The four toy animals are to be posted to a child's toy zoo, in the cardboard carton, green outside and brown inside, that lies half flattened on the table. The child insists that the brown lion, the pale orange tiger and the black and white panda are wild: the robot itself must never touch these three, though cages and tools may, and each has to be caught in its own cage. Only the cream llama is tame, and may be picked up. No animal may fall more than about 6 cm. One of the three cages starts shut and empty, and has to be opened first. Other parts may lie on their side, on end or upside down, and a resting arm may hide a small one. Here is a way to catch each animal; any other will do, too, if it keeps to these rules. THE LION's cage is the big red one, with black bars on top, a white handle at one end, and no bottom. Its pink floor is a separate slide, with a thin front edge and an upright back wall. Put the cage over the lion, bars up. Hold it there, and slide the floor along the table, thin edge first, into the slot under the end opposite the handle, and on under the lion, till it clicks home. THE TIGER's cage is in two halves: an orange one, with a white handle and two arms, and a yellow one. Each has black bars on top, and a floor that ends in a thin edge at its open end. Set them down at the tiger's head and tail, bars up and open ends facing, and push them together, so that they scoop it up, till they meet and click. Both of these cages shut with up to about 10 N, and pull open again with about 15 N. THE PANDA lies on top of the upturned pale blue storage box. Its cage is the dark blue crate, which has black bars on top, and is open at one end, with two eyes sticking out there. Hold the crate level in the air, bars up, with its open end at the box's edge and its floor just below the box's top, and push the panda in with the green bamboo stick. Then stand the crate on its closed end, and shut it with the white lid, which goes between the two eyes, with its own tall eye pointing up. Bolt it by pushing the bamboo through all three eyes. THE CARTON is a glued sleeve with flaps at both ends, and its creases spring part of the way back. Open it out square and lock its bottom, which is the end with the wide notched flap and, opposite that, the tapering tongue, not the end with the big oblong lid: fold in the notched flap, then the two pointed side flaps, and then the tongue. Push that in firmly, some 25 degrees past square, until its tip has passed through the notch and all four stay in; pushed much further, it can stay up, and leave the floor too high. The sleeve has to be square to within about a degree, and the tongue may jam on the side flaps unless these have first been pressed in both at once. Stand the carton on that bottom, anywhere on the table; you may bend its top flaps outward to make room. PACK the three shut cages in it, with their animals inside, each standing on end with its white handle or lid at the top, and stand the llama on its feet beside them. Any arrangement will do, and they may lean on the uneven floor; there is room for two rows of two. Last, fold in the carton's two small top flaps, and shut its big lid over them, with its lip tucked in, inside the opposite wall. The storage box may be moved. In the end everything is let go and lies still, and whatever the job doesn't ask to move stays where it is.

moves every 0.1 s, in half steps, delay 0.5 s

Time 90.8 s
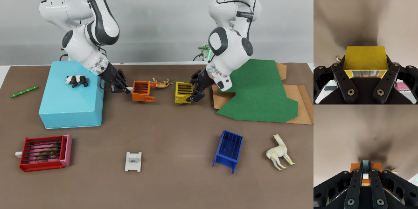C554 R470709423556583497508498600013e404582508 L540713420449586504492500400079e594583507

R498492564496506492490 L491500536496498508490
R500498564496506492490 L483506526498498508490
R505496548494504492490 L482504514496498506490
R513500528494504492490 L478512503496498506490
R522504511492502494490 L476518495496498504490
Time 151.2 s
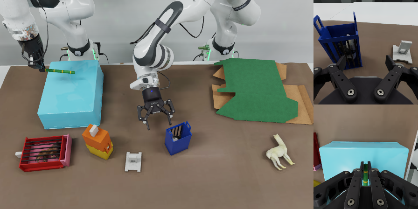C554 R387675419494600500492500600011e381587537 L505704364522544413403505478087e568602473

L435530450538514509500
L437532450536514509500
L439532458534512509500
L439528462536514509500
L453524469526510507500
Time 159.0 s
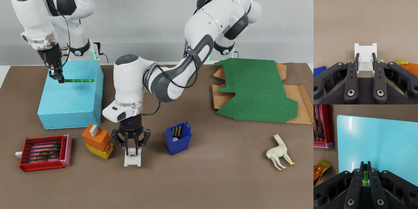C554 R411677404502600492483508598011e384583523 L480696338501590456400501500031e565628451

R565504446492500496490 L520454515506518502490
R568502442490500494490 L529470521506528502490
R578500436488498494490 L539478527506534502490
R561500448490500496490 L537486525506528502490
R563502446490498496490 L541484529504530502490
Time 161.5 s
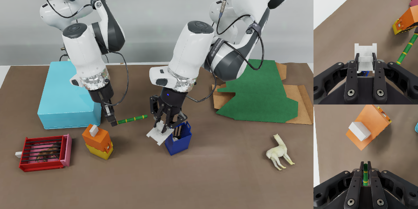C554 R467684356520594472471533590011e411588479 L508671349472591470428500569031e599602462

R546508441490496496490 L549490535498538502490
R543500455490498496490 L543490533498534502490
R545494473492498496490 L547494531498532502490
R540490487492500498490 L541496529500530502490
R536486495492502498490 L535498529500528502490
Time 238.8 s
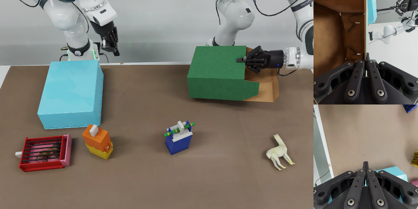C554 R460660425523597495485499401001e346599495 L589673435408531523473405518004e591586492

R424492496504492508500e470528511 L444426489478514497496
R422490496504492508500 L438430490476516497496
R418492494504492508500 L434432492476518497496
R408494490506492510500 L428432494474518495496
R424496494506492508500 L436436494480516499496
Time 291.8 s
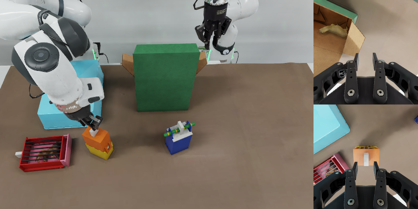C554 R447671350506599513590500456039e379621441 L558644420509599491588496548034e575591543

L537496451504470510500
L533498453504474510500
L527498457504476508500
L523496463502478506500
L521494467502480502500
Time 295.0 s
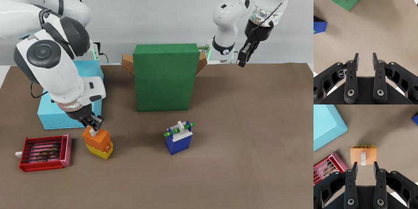C554 R449671349506600507590498456039e378619442 L581646402500600501562500578034e579585521

R486504506488502508500
R488502502490502506500 L502504502
R490502500490502504500 L502504500
R494502504494500502500 L502504500
R498502504 L502504500
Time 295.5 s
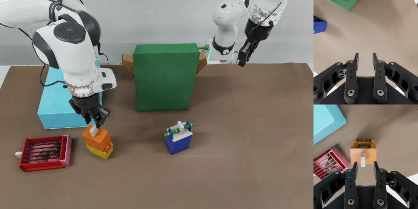C554 R450671352497600492590500457039e374613448 L581646402500600500562500578034e579585521

R498500504
hold
hold
hold
hold
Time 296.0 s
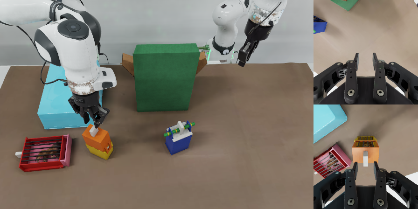C554 R448672352495599488590500456039e372612449 L581646402500600501562499578034e579585521

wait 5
R500518494
R500532494
R500542492
R502538494
R506538496
R508534498
R508534498
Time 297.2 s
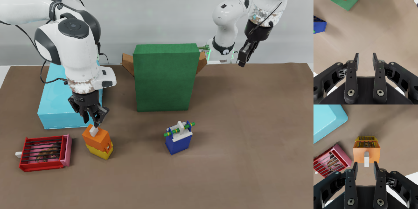C554 R448672352494599488590500456039e371612450 L581646402500600501562499578034e579585521

R508534498
R506534496
R506534496
R506532496
R508526498
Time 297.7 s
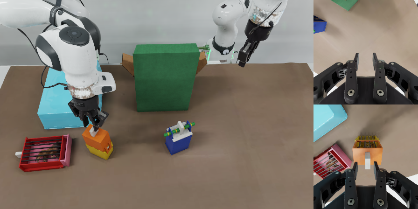C554 R447677351494599488590500456039e371613449 L581646402500600500562500578034e579585521

R510520500
R510516500
R508514500
R508512498
R506510498
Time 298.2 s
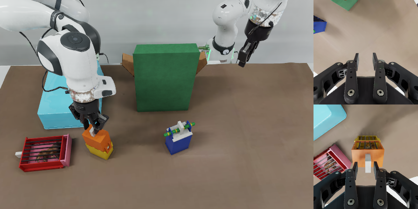C554 R446680351494599488590500456039e370614448 L581646402500600500562500578034e579585521

R502506498
hold
hold
R498496498
R498494498
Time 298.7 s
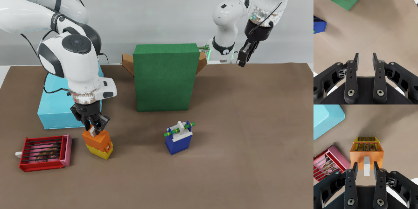C554 R447682351495599488590500457039e370615448 L581646402500600500563500578034e579585521

R498494498
R498494498
R498494500
R498494500
R498496500
R498496500498500502462
R498496500498498502462
R498496500498498502463
R498498502500500502477
R498498502500500502488
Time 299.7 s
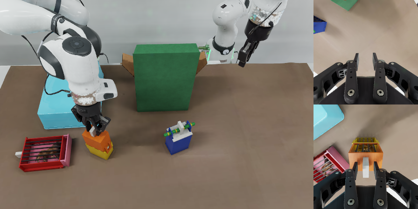C554 R448683351495599488590499457039e370615447 L581646402500600500563500578034e579585521

R498498502500500502488
R498498502500500502488
hold
hold
hold
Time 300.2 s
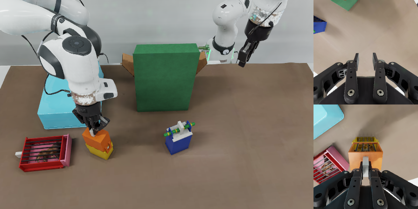C554 R448682350495599488590499457013e370615448 L581646402500600500563500578034e579585521

hold
R498452504
R500406508500498500490
R501370532500494500490
R503350556502488500490
R502350580504484498490e502428568
R498358590504484498490e498428576
R496366594504482500490
R493372598504482502490
R497380604504482500490
R499386606504482498490
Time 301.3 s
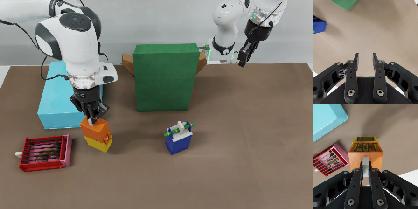C554 R450660357495599486592499461013e371608454 L581646402500600500563500578034e579585521

R499388608504480498490
R499390608504480498490
R501392610504480498490
R505390608504482498490
R517398610504482498490
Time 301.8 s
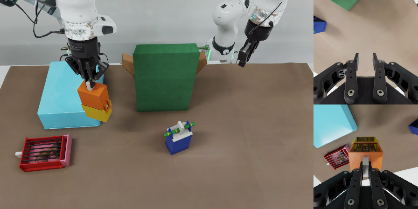C554 R451637373495599485595500469013e370600463 L581646402500600500563500578034e579585521

R529402611504482496490
R537418601504482496490
R542432589504486496490
R542444579504488498490e531474531
R529456557504494496490
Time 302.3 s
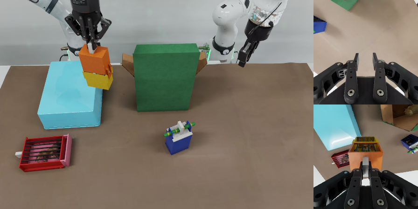C554 R453618394496599485598500479013e369595471 L581646402500600500563500578034e579585521

R537462553504494496490
R547466553506494496490
R555466557506492494490
R569476554506492494490
R579486546504492494490
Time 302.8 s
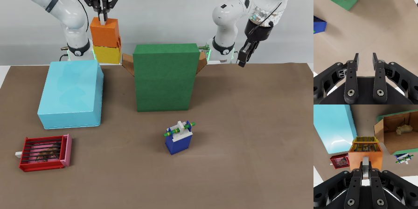C554 R462608411497599484599501490013e372592475 L581646402500600500563500578034e579585521

R585494538504492494490
R567494522504494494490
R570496516504496492490
R576498516504494492490
R588500518504492490490
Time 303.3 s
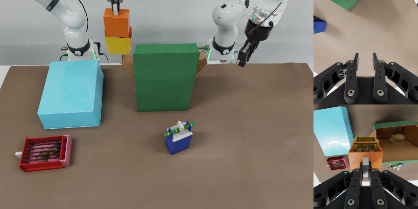C554 R472607421497599485600502496013e378589477 L581646402500600500563500578034e579585521

R572494514504494492490
R566500506504494492490
R560504498504496492490
R546498491504496492490
R531502481504496492490
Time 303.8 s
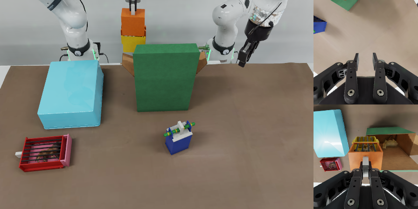C554 R487612427497599485600503501013e386587478 L581646402500600500563500578034e579585521

R519502474504496492490
R513502472504496492490
R511500478504496492490
R510502482506496492490e496504490
R510504484504496492490e496504490
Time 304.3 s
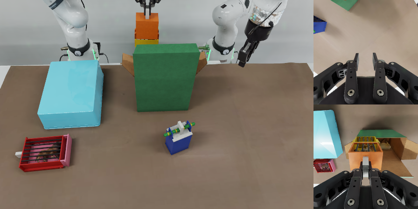C554 R495617427497599485600503502013e391587479 L581646402500600500563500578034e579585521

R512506484504496492490
R510506482504496492490
R510506482504496492490
R508506482504494492490
R510504484504494492490
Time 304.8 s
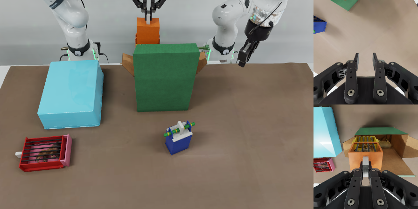C554 R495619424497599485600503502013e392587479 L581646402500600500563500578034e579585521

R508498488504494492490
R510496492504496492490
R510492494502496492490
R510492494502496490490
R510492494502496490490
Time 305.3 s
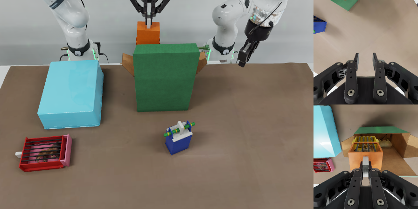C554 R495621422497599485600503502013e392587478 L581646402500600500563500578034e579585521

R506492494504496492490
R500494496504496494490
R498496498504498496490
R498496502
R500496504
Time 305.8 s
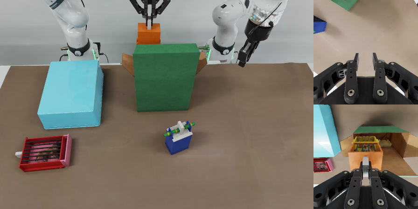C554 R497621422499599485600502502013e392587478 L581646402500600500563500578034e579585521

R500496506
R500496504
R500496504
R500496504
hold
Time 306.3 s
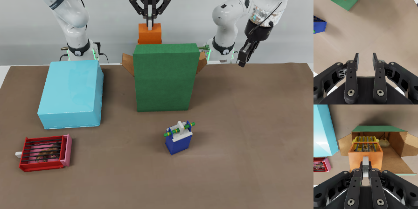C554 R497621421501599486600500504013e392587477 L581646402500600500563500578034e579585521

hold
hold
hold
hold
hold
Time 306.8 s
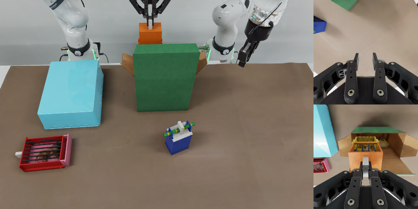C554 R497621421502599487600499504013e391587477 L581646402500600500563500578034e579585521

hold
R498516500
R496532500
R496548502
R496560502
R500566504
R502568504
R502568504
R500566502
R500566500
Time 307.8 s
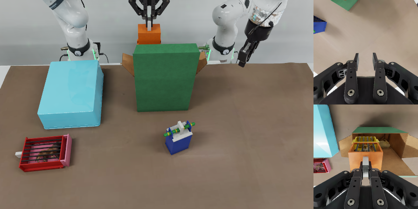C554 R496624421500599487600501504013e390587477 L581646402500600500563500578034e579585521

R498564500496498496490
R498564502496498496490
R498564502496498496490
R500562504496498494490
R500562504494498494490
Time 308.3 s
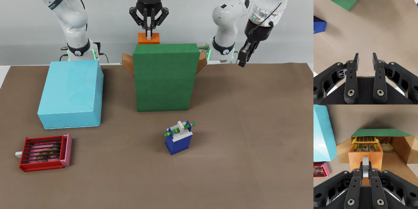C554 R495634422499599488600501503013e388588477 L581646402500600500563500578034e579585521

R500562504494498496490
R498564506496498496490
R498564506496498496490
R500564504496498496490
R500564504496498496490
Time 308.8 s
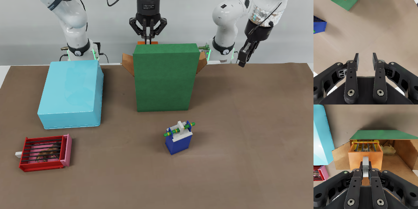C554 R495644422499599488600501503013e384589475 L581646402500600500563500578034e579585521

R500564504496498496490
R502566504496498496490
R502566504496498496490
R502566504496498496490e477520469
R502566504496498496490e477520469
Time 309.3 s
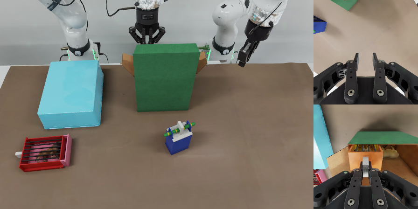C554 R494653423499599488600501503013e382590474 L581646402500600500563500578034e579585521

R504566506496498494490
R506568508498498494490
R508566510498498494490
R508558510498496496490
R510550510498496496490
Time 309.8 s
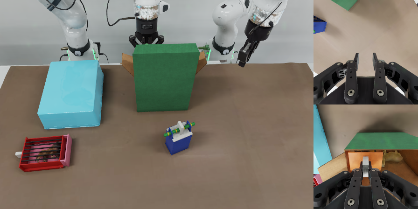C554 R493663423499599487600502503013e381591473 L581646402500600500563500578034e579585521

R510538510496496496490
R512534510496496496490
R512532510496496496490
R512532510
R512534508
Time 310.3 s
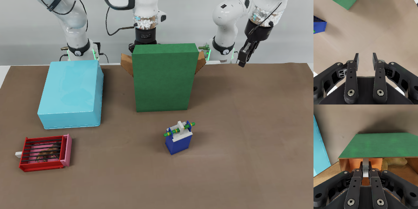C554 R492672423499599488600501503013e380591472 L581646402500600500563500578034e579585521

R512536508
R512532508
R512526510
R512518510
R512516510
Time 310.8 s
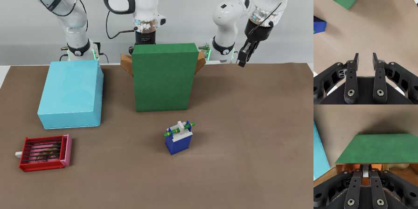C554 R492675423499599487600501503013e380592471 L581646402500600500563500578034e579585521

R512514508
R512514508
R512514510
R508510508
R504506504
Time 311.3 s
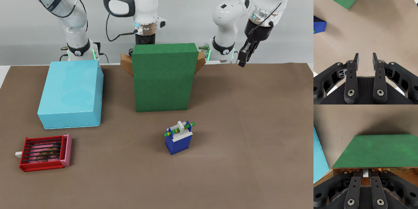C554 R492677423499599487600501503013e380592471 L581646402500600500563500578034e579585521

R502506504
R500506504
R500506504
R500506504
R500506504
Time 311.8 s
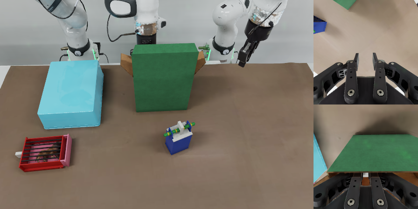C554 R493678424501599485600500504013e379593469 L581646402500600500563500578034e579585521

R500506504
R500506504
R500504504
R498504502
R498504502
R498504502502502502515
R498504502502502502515
R498504502502502502515
R498502500500502502507
R498492494
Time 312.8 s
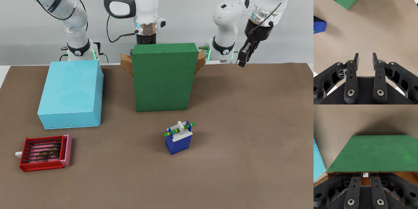C554 R493679424502599486600499505013e379594468 L581646402500600500563500578034e579585521

R498488494
R498488494
R498488494
R498488494
R498490494
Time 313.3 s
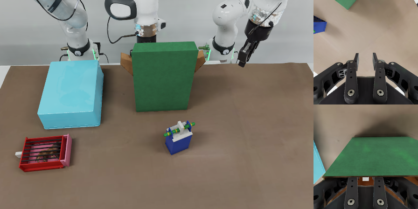C554 R493681425501599487600499504028e379594468 L581646402500600500563500578034e579585521

R498492496
R496466502
R496440508
R496416510
R496406510
R496404510
R494406508
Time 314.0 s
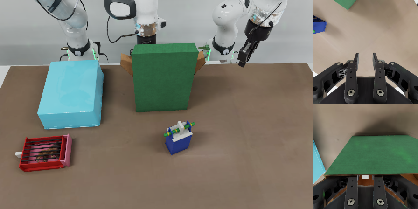C554 R494679425502599486600498504028e378593469 L581646402500600500563500578034e579585521

R494406508
R492406508
R464426495508502496513
R436446482512508492513
R413462470516514488513
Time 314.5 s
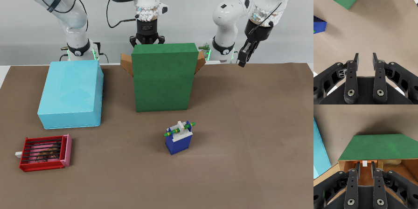C554 R494662427501599485600499502028e378592471 L581646402500600500563500578034e579585521

R423478476516510488500
R418482480516512486500
R416484484518512484500
R408486486518516484500e402556481
R426494492516512486500
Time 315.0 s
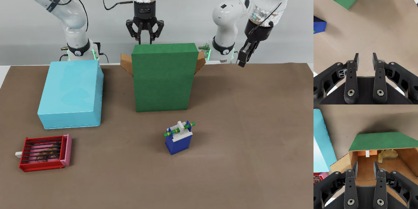C554 R489649427500599486600499497041e375592473 L581646402500600500563500578034e579585521

R426506490516514484500
R424518486516516484500
R417526478516518484500
R434524486514514486500
R434532482514514484500
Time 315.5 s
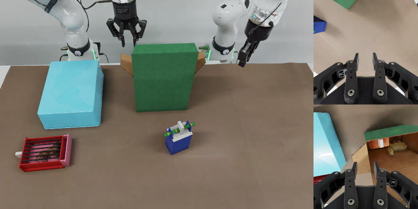C554 R474644420505600493599494486041e363597474 L581646402500600500563500578034e579585521

R434540480516516484500
R427548472518518484500
R443542479514514486500
R443542479514514484500
R441544476514516482500
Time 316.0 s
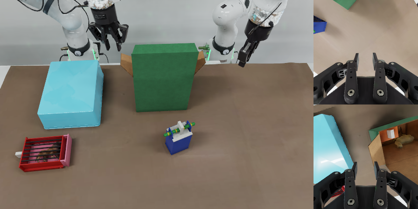C554 R461645415511599498596489475041e353602475 L581646402500600500563500578034e579585521

R433548470514518482500
R449542477512514484500
R449542475512514482500
R449544473513514480500
R441550464513518480500
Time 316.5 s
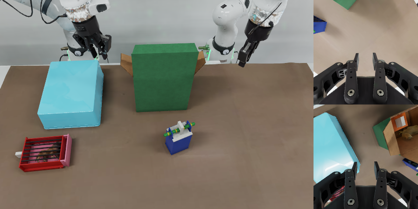C554 R449650409516599504592487463041e345608477 L581646402500600500563500578034e579585521

R453542471510514482500
R451542469510514482500
R451542465510514482500
R443546457512516482500
R455540463510514484500
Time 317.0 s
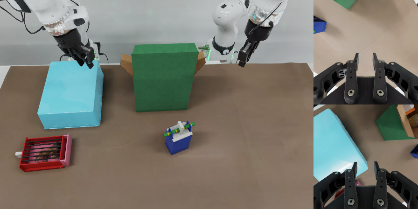C554 R436655402522597509586485451041e338613479 L581646402500600500563500578034e579585521

R453540459510514482500
R453542455510514482500
R445546449513516480500
R457540459510512484500
R455542457510512482500
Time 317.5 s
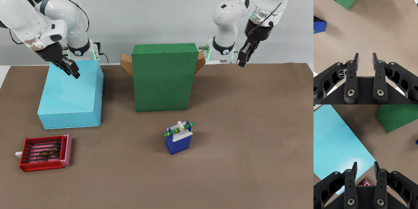C554 R424661396529595512578483440041e333617482 L581646402500600500563500578034e579585521

R455544457510512482500
R447550451513514480500
R459544459510510482500
R459546459510510482500
R457546457513512480500
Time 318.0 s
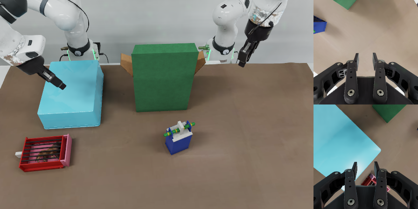C554 R413666388536592514570483430041e330622482 L581646402500600500563500578034e579585521

R451552453513514480500
R465546461513510480500
R467550457513510480500
R467552455513512480500
R461558449515514478500
